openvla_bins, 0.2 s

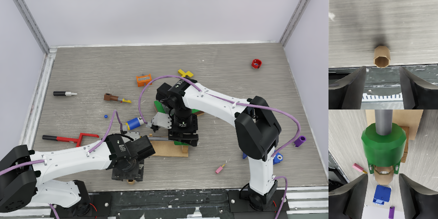R 102 104 951, 4 66 75, 5 -75 66, 47. L -119 234 919, 2 32 95, 100 5 -3, 50. Camera 959, -1 -51 -86

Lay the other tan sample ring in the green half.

127 128 127 129 127 127 136 128 132 130 131 130 129 142
